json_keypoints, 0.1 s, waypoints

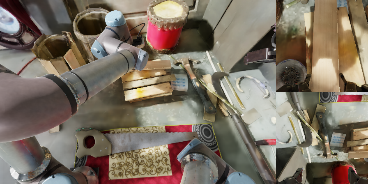R 371 -349 425, 49 1 -87, 0 100 1, 88. L 599 53 115, 1 -21 -98, -100 -6 0, 55. Camera 93 21 779, 44 2 -90, -1 -100 -2
{"right": {"points": [312.2, -350.3, 529.2, 371.4, -403.1, 424.3, 371.4, -295.5, 425.2]}, "left": {"points": [598.4, 77.8, 232.8, 562.1, 50.7, 115.5, 636.8, 55.3, 115.2]}}

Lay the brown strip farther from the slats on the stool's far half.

{"left": {"points": [598.1, 76.8, 229.3, 582.4, 51.3, 111.8, 616.8, 52.9, 111.9]}}
